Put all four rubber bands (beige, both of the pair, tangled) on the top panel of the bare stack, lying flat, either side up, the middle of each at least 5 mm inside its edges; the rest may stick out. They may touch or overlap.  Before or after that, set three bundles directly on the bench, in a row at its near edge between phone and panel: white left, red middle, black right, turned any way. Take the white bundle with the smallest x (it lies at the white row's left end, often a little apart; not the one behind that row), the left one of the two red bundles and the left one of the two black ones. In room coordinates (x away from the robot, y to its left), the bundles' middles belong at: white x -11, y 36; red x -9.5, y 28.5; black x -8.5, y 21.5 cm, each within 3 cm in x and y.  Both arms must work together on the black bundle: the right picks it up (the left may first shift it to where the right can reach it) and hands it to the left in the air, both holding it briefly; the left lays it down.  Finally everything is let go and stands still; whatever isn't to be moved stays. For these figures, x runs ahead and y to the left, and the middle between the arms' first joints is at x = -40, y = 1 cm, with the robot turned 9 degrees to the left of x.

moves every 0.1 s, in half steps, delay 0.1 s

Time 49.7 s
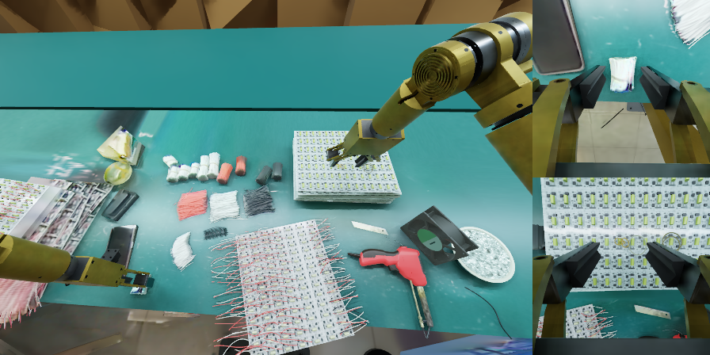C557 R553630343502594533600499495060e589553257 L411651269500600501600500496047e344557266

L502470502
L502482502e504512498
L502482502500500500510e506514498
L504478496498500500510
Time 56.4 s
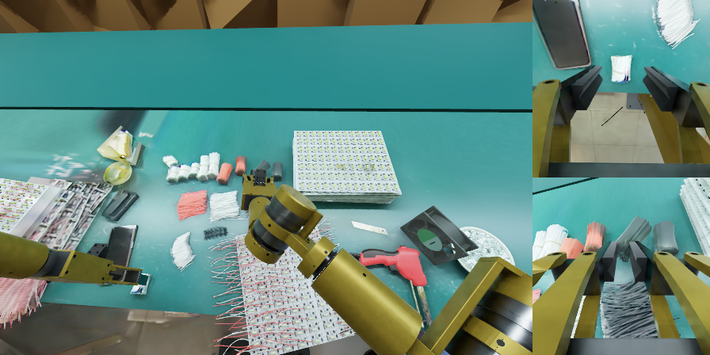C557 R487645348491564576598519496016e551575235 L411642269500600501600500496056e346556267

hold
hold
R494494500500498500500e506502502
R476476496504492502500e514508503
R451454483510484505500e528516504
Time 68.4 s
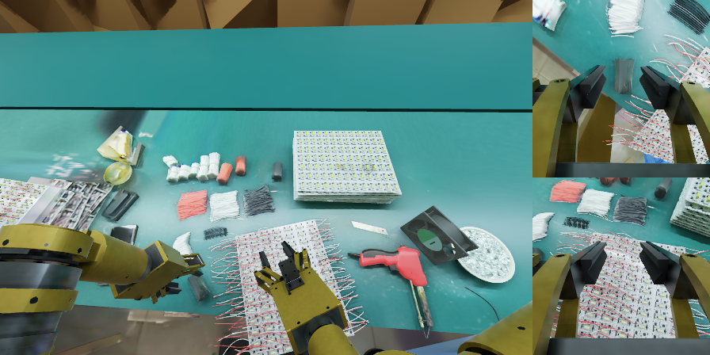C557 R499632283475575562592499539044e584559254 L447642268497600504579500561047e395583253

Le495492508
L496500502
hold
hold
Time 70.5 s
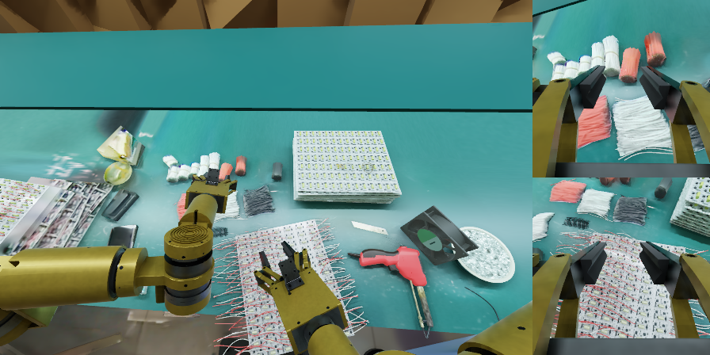C557 R499632283475575562592499539044e584559254 L458638341486569571597525496047e406566258

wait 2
L501518510498504498500e490506503
L500556532492512497500e478514504
L491580549490514495500e470520504
L485566543492508495500e476516504
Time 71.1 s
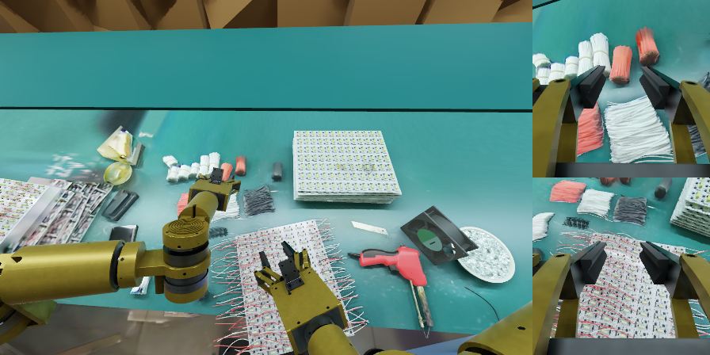C557 R499632283475575562592499539044e584559254 L460644345493572569597522488047e404567259

L487530519e490508501
L494506504
hold
hold
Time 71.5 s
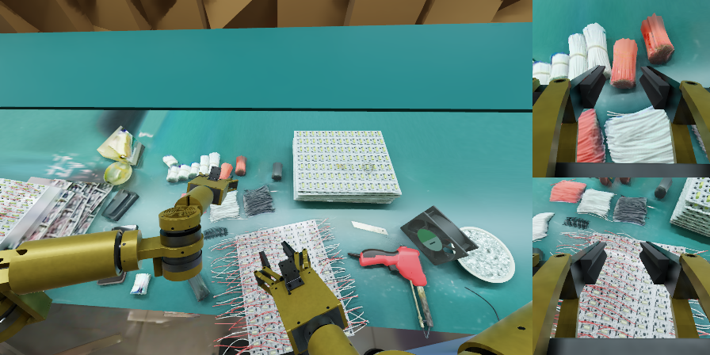C557 R499632283475575562592499539044e584559254 L458651349495574568597520485047e401569259

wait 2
L500500500500500500465
L500500500500500500465
L500500500500502500476
L500500500500500500487
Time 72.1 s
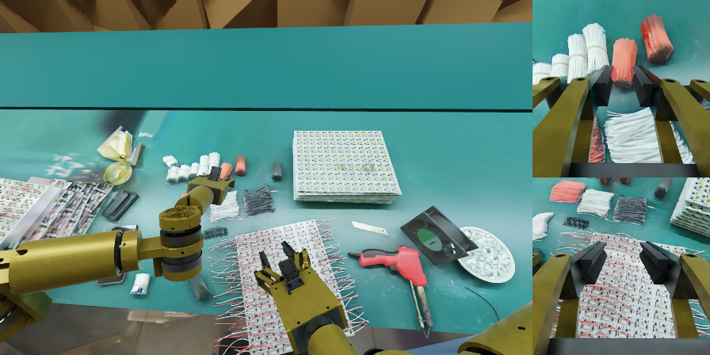C557 R499632283475575562592499539044e584559254 L458650349495573568597520485026e401569259

L500500500500500500487
L500500500500500500487
L498496500
L500490500
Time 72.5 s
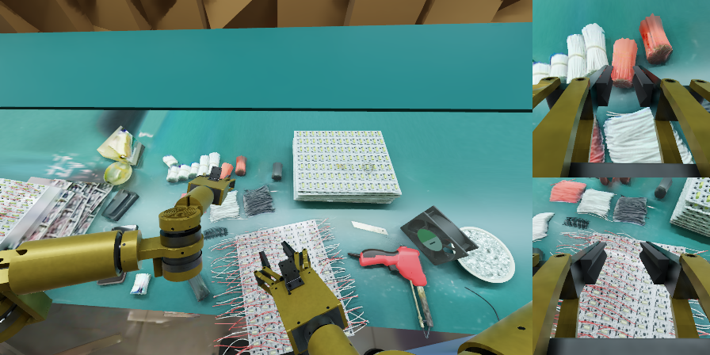C557 R499632283475575562592499539044e584559254 L458650349495574568597520485026e401569259

L500480500
L500472502
L500470502
L500470502
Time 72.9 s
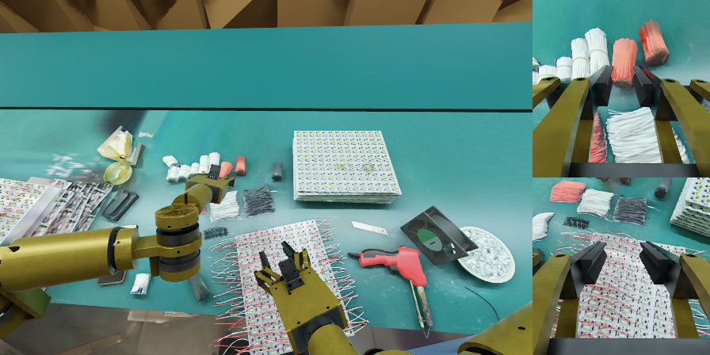C557 R499632283475575562592499539044e584559254 L458647348495574567597520485026e401567260

L500470502
L502468502
L500470502
L500470502
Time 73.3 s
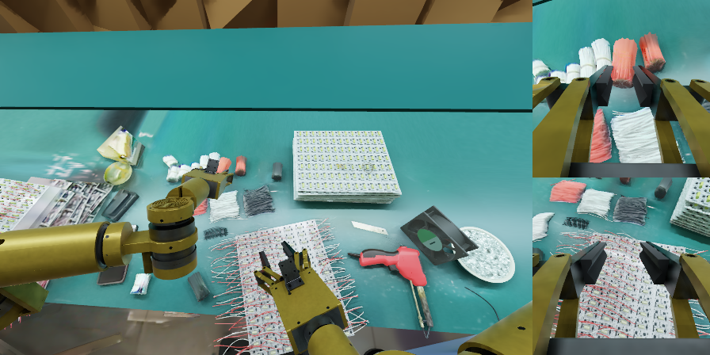C557 R499632283475575562592499539044e584559254 L458642348495574567597520485026e400565262

L500482502
L500494502
hold
hold
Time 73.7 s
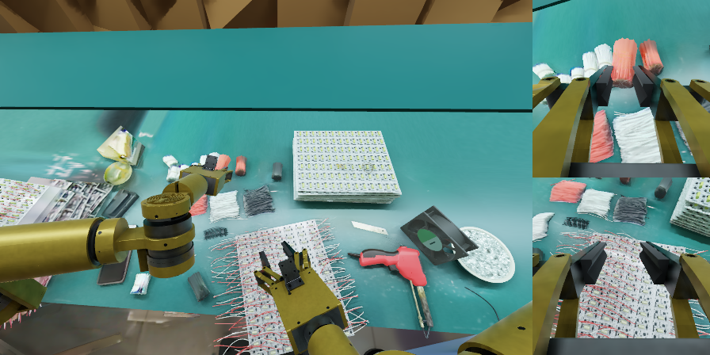C557 R499632283475575562592499539044e584559254 L458638348495574567597520485026e399563263

L499500488e500502500
L497504458498494500490e500504498
L493506420494488500490e504506496
L489502393494486500490e504508496
L482494377496484500490e502510496
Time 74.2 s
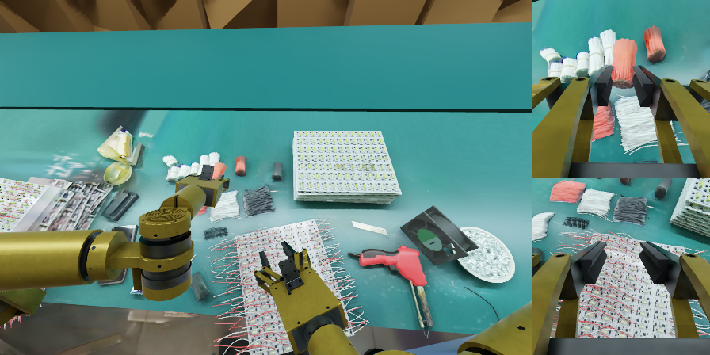C557 R499632283475575562592499539044e584559254 L456638337490575565598520492026e399564262

L472484378498484500490e502510494
L466474390502486500490e500510496
L464470408504490502490e500508496
L469472432504494502490e502508496
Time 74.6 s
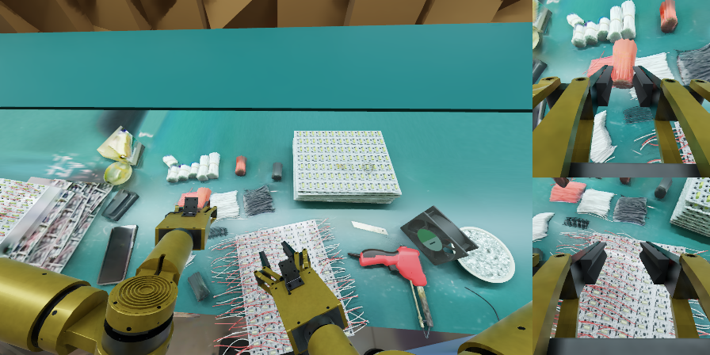C557 R499632283475575562592499539044e584559254 L448634314482575564598520504026e399566261

L483480461504496500490e500504498
L495494484e500502498
hold
hold
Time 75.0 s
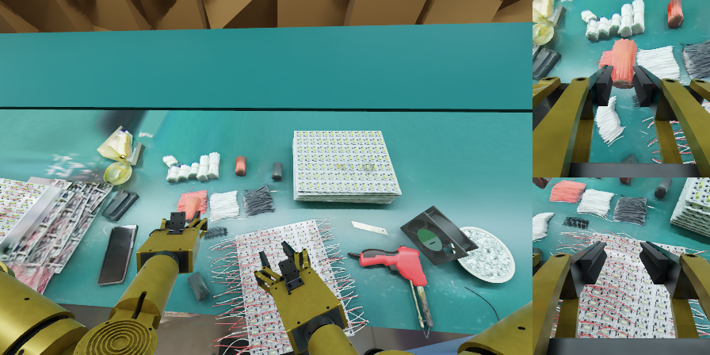C557 R499632283475575562592499539044e584559254 L445630306480573565598520507026e400566261

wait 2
L503506484498502500490e504498498
L510524443496504502490e520498493
L509542397495508508490e539498483
L497552366495512514490e552498474
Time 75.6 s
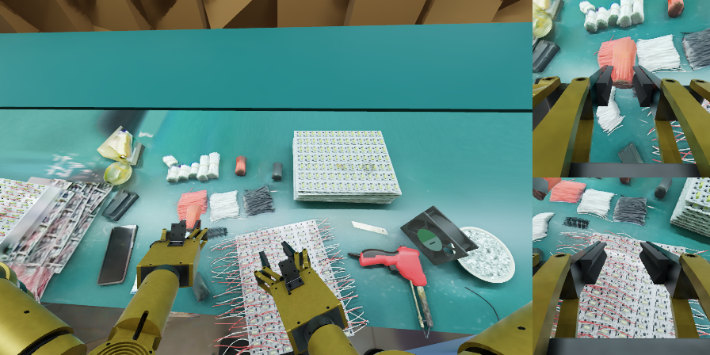C557 R499632283475575562592499539044e584559254 L446633301480574564598520507026e401566260

L474552357497514518490e558498468
L451542369500514522490e558496466
L437526396504514524490e554496466
L441510430507512520490e542498471
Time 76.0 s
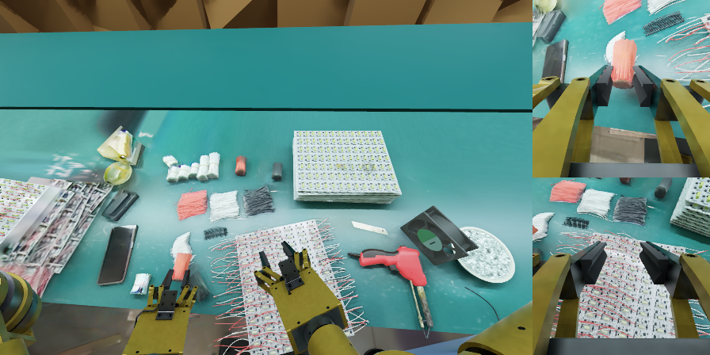C557 R499632283475575562592499539044e584559254 L437644270474572564594534499026e413566254

L461502463505508514490e527500480
L487500487502504506490e511500491
hold
hold
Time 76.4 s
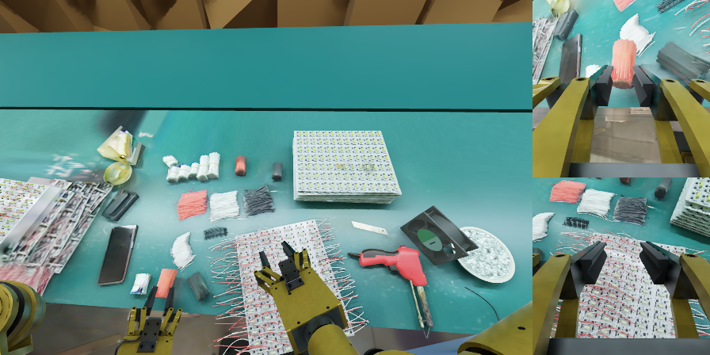C557 R499632283475575562592499539044e584559254 L431645263472568567591542496026e418566250

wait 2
L500512500
L500522500
L498520500
L498514500e486528495
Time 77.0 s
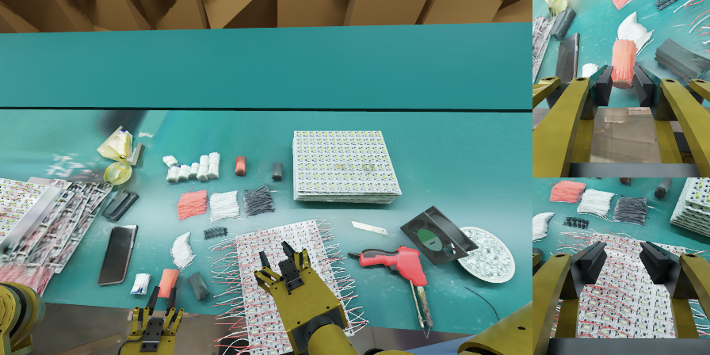C557 R499632283475575562592499539044e584559254 L431647263472568568591541496026e418567250

L498510500e483530493
L496514494
L498506498498500500520
L498502500500500500520
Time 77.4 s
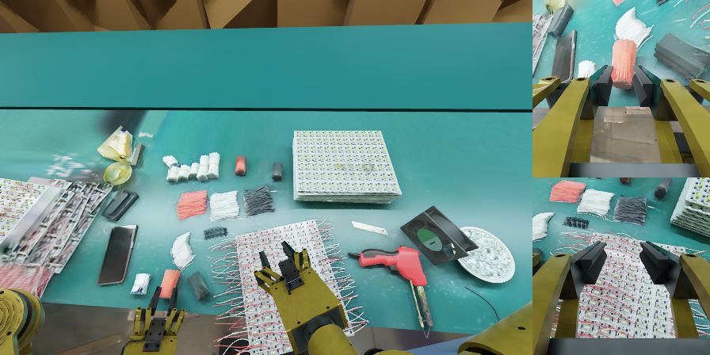C557 R499632283475575562592499539044e584559254 L431649263472568568591541496026e416571249

L500500500500500500516
hold
hold
hold
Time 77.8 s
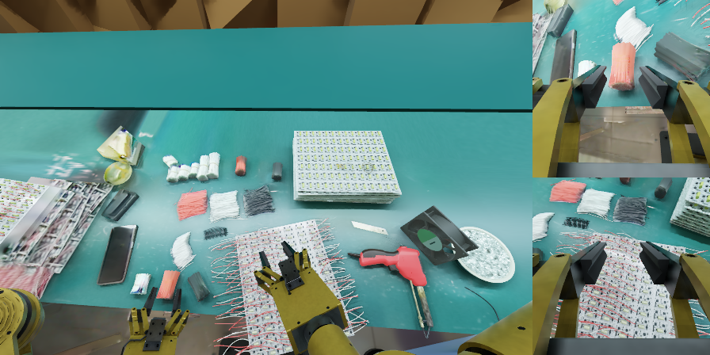C557 R499632283475575562592499539044e584559254 L431650263472568568591541496045e416571249

hold
L500488504
L501478510
L503474512e492498507
L503472512e492500505
L500484506
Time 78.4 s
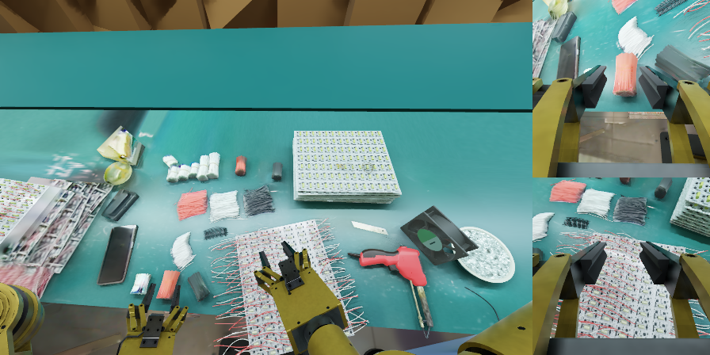C557 R499632283475575562592499539044e584559254 L431645265472568568591541495045e415570250

L502482506
L502488504
L502496502
hold
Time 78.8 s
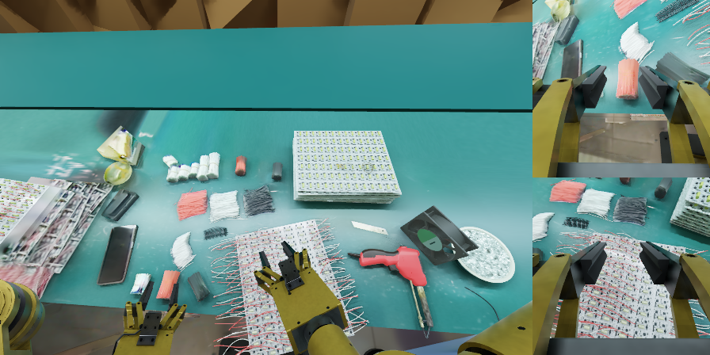C557 R499632283475575562592499539044e584559254 L431643266472568567591541496045e415569251

hold
hold
hold
hold
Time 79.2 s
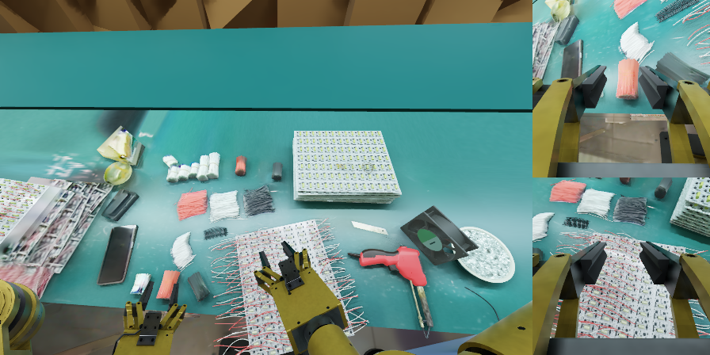C557 R499632283475575562592499539044e584559254 L431643266472568567591541496045e415569251

hold
hold
hold
hold
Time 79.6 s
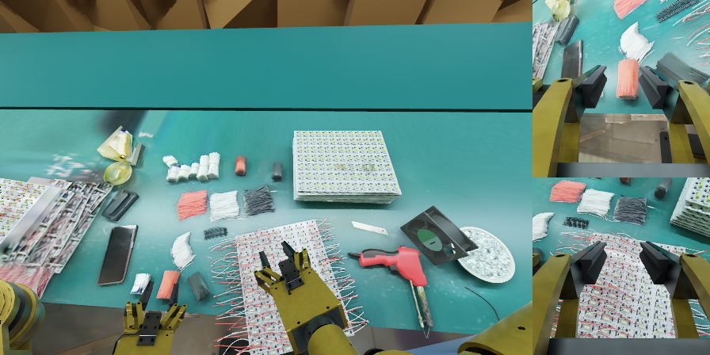C557 R499632283475575562592499539044e584559254 L432643266472568567591541495045e415569251

hold
hold
hold
hold
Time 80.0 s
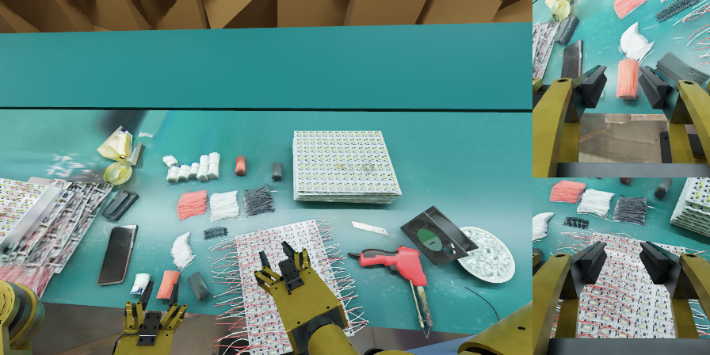C557 R499632283475575562592499539044e584559254 L432643266472568567591541495045e415569251

done
